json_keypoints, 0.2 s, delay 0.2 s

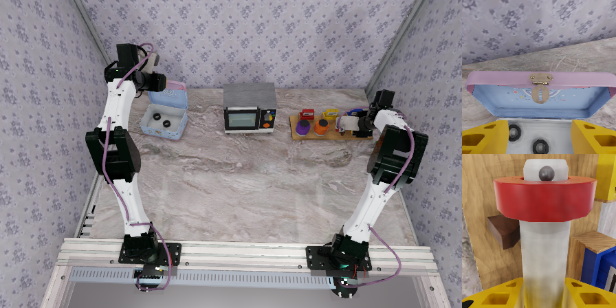R 500 -450 50, 51 3 -86, 86 1 51, 24. L 568 331 230, 71 -14 -69, -20 -98 0, 42. Camera -167 13 906, 53 4 -85, 3 -100 -2
{"right": {"points": [439.1, -452.7, 153.7, 481.4, -449.8, 39.3, 519.0, -449.4, 61.6]}, "left": {"points": [482.7, 348.1, 312.4, 561.6, 300.9, 229.5, 573.8, 361.4, 229.6]}}

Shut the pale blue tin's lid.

{"right": {"points": [440.4, -453.0, 153.3, 476.0, -451.4, 35.2, 525.4, -450.6, 63.9]}, "left": {"points": [482.5, 348.0, 311.9, 561.6, 301.1, 229.0, 573.7, 361.1, 229.1]}}
